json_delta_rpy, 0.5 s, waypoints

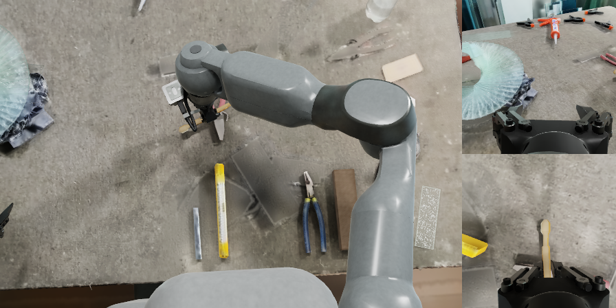R 494 9 46, -2 1 -100, 92 38 -2, 15. L 298 442 215, 74 -32 -59, -40 -92 0, 89. Camera 112 -31 1311, 22 -1 -97, -6 -100 0

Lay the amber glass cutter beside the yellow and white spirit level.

{"right": {"position": {"x": 4.3, "y": 1.3, "z": 17.7}, "rotation": {"roll": 0.3, "pitch": -1.2, "yaw": 1.6}, "grip": 0.00}}
